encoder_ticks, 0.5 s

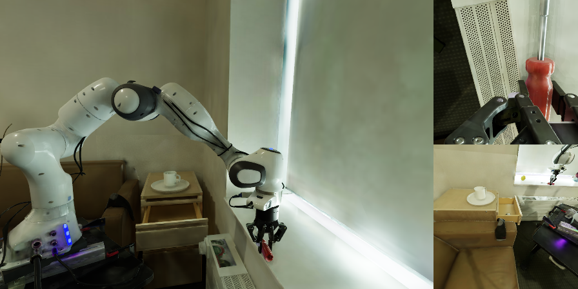R joints -51 51 -1 -84 1 135 86, 439 -562 66, 0 0 -100, 66 -75 0, 30. Camera -201 -843 520, 78 61 -14, 62 -79 2
1464,2633,2041,1093,2056,3579,3022,30

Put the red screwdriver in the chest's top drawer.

1464,2506,2041,1008,2055,3534,3021,0
